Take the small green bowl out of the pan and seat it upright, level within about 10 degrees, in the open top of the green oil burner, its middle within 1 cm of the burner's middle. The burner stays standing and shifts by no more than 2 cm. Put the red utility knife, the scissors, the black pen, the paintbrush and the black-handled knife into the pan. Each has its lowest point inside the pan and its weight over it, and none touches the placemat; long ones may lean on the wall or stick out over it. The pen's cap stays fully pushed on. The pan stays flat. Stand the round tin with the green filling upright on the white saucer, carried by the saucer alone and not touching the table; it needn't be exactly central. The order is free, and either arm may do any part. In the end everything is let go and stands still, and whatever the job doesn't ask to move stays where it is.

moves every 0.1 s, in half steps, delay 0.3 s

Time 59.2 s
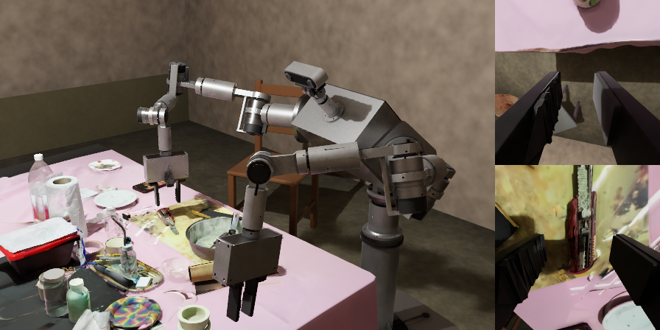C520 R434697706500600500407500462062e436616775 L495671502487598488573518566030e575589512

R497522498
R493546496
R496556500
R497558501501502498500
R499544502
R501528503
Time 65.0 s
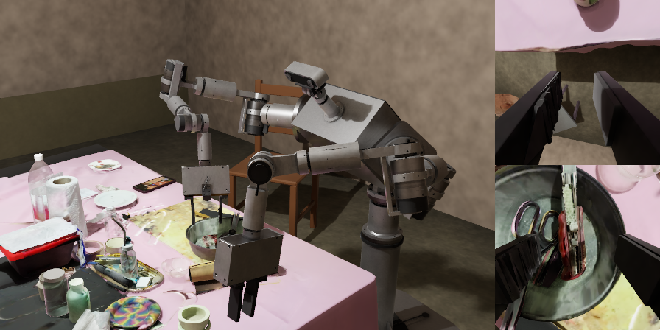C520 R464687651500597475400499496072e436606734 L496671502487598488573518567030e575589511

R383498516513534498500
R384502517513532498500
R386508518512532495500
R389512517512534495500
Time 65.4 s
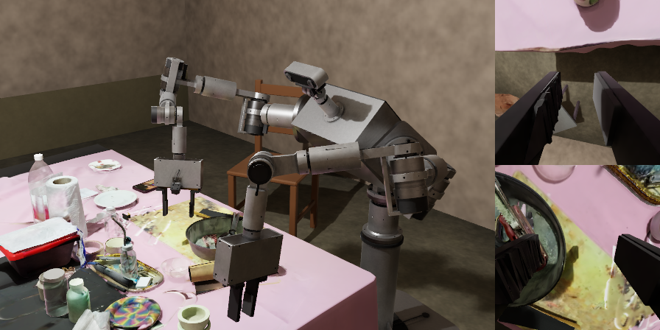C520 R439685655496599484402499521072e435607735 L496671502487598488573518567030e575589511

R390514516512534495500
R397518515510530494500
R422516511507522495500
R445512508506516497500
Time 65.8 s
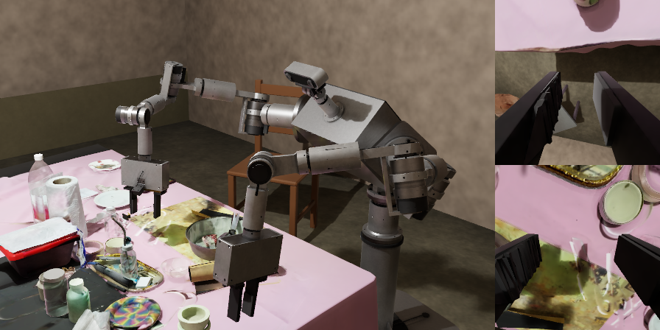C520 R417687659497600494410500543072e435609732 L496671502487598488573518567030e575589511

R476506502503508499500
R496502500
hold
hold
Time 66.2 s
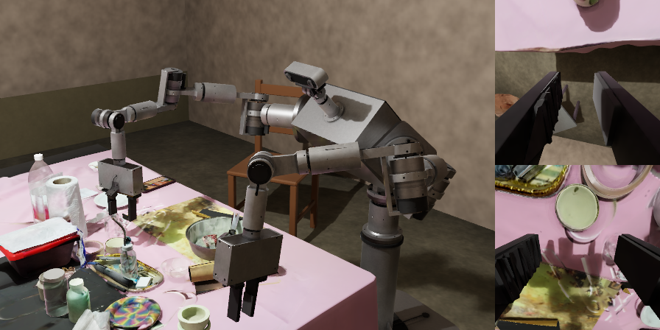C520 R404689661498600499416499554072e437612725 L496671502487598488573518567030e575589511

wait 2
R501522498
R502544497
R504560498
R502570497
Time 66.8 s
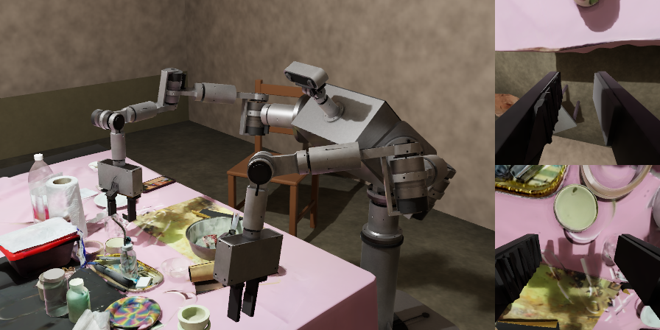C520 R404692660498600498416499554072e436614724 L496671502487598488573518567030e575589511

R503560499
R502544501
R498534499
R496528495
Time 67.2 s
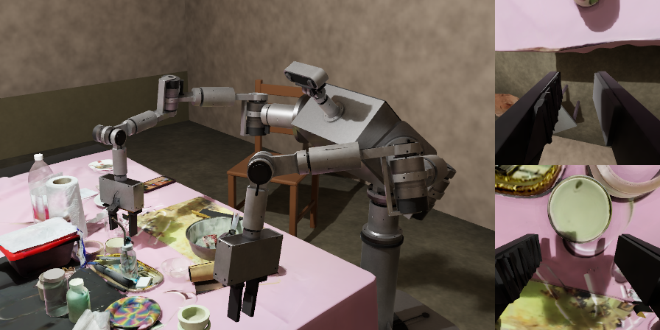C520 R405705659498600498416499554072e436619723 L496671502487598488573518567030e575589511

R492518486
R489508480
R485504478
R488502477
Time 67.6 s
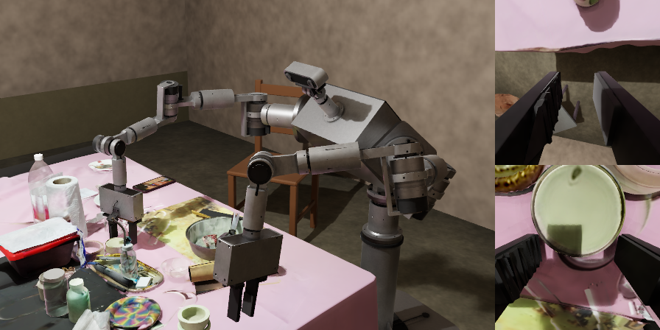C520 R403710658498600498416499554072e436623721 L496671502487598488573518567030e575589511

R494500487
hold
hold
hold
